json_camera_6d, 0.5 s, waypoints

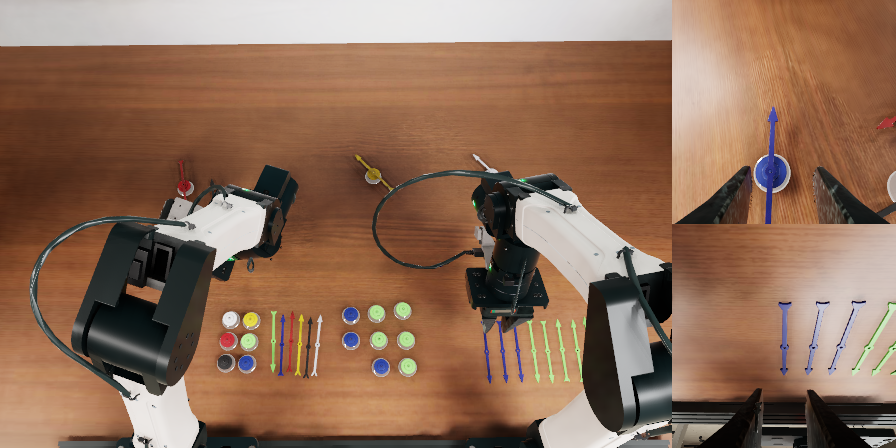R 236 147 835, 2 72 70, 100 -1 -1, 23. L -232 36 907, -71 9 70, 25 -89 38, 35. Camera 897, -1 -38 -92
{"right": {"position": [0.236, 0.147, 0.835], "rotation": [-0.001, -0.697, 0.717, 1.000, -0.015, -0.013], "gripper": 0.023}, "left": {"position": [-0.232, 0.036, 0.907], "rotation": [-0.660, -0.444, -0.606, 0.254, -0.891, 0.376], "gripper": 0.035}}

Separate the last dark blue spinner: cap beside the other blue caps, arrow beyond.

{"right": {"position": [0.236, 0.147, 0.835], "rotation": [-0.001, -0.697, 0.717, 1.000, -0.014, -0.013], "gripper": 0.024}, "left": {"position": [-0.241, 0.041, 0.907], "rotation": [-0.623, -0.445, -0.643, 0.237, -0.891, 0.387], "gripper": 0.035}}
